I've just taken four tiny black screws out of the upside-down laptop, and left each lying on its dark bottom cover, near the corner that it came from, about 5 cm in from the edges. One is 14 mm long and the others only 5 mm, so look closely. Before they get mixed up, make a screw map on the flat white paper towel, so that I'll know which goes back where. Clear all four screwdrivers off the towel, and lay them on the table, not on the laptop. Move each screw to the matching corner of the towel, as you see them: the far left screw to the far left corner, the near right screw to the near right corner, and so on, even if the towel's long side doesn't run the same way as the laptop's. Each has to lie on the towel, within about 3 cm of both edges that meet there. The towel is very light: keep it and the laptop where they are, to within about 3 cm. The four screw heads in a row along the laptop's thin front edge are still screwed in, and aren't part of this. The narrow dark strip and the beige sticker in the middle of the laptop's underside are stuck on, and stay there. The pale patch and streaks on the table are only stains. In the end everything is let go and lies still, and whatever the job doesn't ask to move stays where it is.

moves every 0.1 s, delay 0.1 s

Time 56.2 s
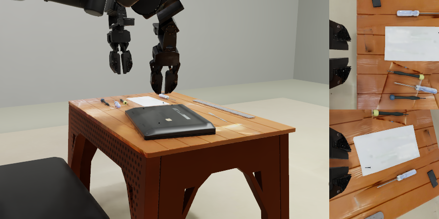C512 R500553573492591541598499521014e484472474 L458544633508599487413500451015e374454623

R498498464495496498500
R498498464495496498500
R498499465495496498500
R498499465495496498500
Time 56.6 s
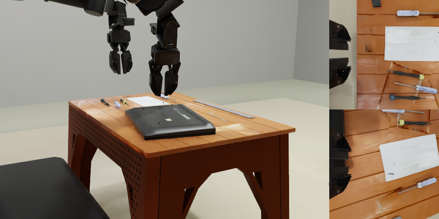C512 R499553558493594533597498526014e488470464 L458544633508599487413500451015e374454623

R498498465495496498500
R499498465495496498500
R499498465495496498500
R499498464495496498500
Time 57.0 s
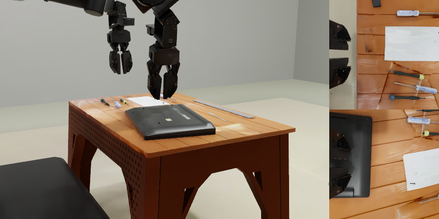C512 R499553543493596526595498531014e491468454 L458544633508599487413500451015e374454623

R499498464495496498500
R499498465495496498500
R499498465495496498500
R499498464494496498500
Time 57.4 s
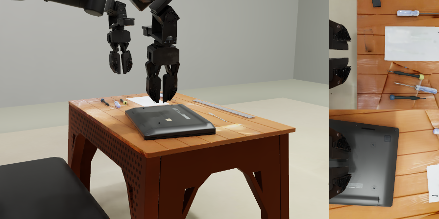C512 R499552528495598518593498537014e493463445 L458544633508599487413500451015e374454623

R499498464494496498500
R499498465495496498500
R499498464495496498500
R499498465495496498500
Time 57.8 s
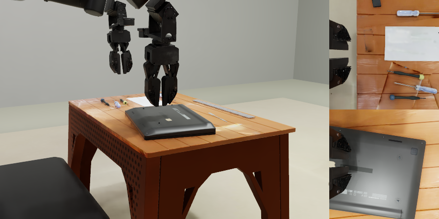C512 R499552511497600509591499542014e495458437 L458544633508599487413500451015e374454623

R499499480497498499500
R499500483498498499500
R499499480497498499500
R500500477496498499500
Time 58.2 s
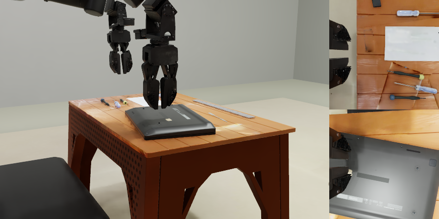C512 R498552502498600504589500545014e495454432 L458544633508599487413500451015e374454623

R500500487
R500503491
R500505493499499499500
R500506492
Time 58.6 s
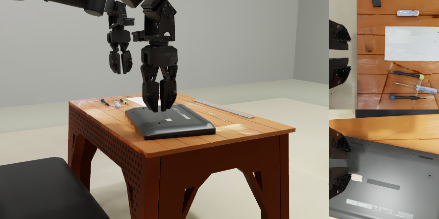C512 R498553498499600502588500547014e495453429 L458544633508599487413500451015e374454623

R501506493
R502506493499499499500
R501505492
R500505493
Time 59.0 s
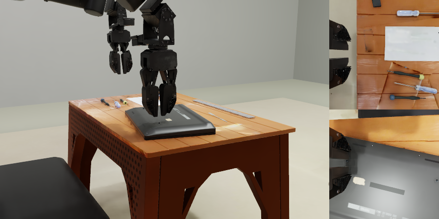C512 R498555496500600501588500548014e494453428 L458544633508599487413500451015e374454623

R501504494
R501502496
R502501498
R502500499
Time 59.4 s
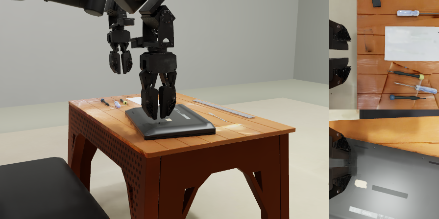C512 R498556494500600501588500548014e494453427 L458544633508599487413500451015e374454623

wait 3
R500502499498500500500
R499505499
R499506501
R501505500
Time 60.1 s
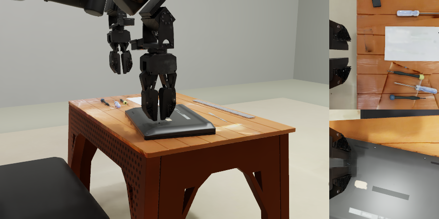C512 R498557494500600499588500548014e494453428 L458544633508599487413500451015e374454623

R500504500
R500503500
R499503501
R499503501
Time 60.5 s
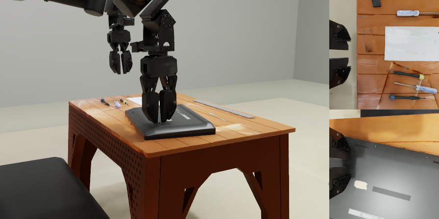C512 R498559494500600499588500548014e494454428 L458544633508599487413500451015e374454623

R499503501
R500503500
R500500500
hold
R500499500
R500498500
hold
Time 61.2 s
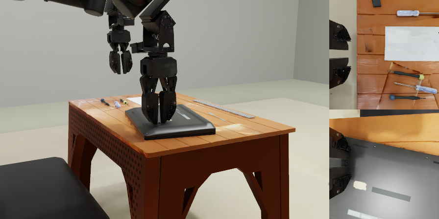C512 R498559494500600499588500548014e494454429 L458544633508599487413500451015e374454623

hold
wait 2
R500500500500500500495
R500500500500500500495
R500500500500500500493
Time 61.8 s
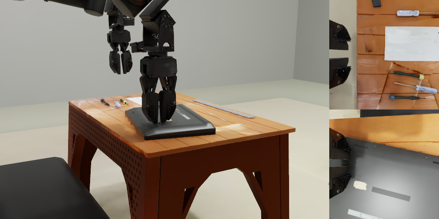C512 R498559494500600499588500548011e494454429 L458544633508599487413500451015e374454623

R500500500500500500494
R500500500500500500495
hold
hold
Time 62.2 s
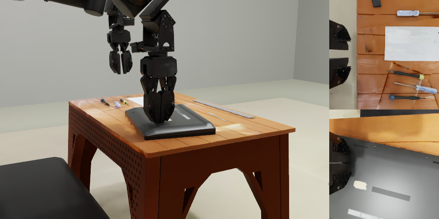C512 R498559494500600499588500548003e494454428 L458544633508599487413500451014e374454623

hold
R500497500500500500504
R500493500
R500487500
R500483501
R500489501
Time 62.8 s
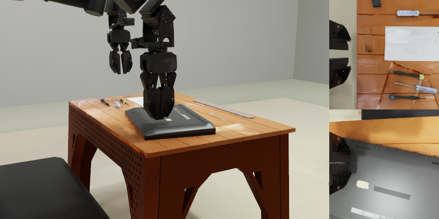C512 R498555493500600499588501548003e494453428 L458544633508599487413500451014e374454623

R500496501
hold
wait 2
R499497511501500501500
R498493520502500501500
